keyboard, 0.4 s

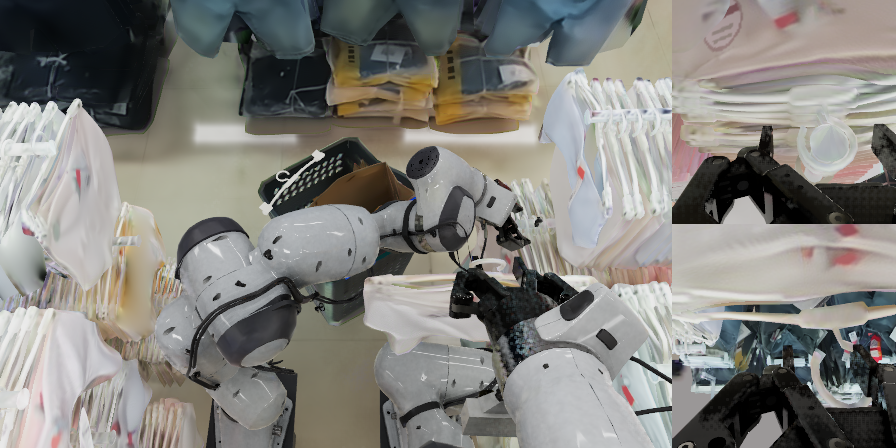R 183 614 273, 2 61 79, -100 1 2, 46. L 376 1040 557, 70 72 2, -4 0 100, 74. Camera 1996, -1 88 48, 100 1 0

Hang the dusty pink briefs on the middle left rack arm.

R> x40 L> d13 f5 x40
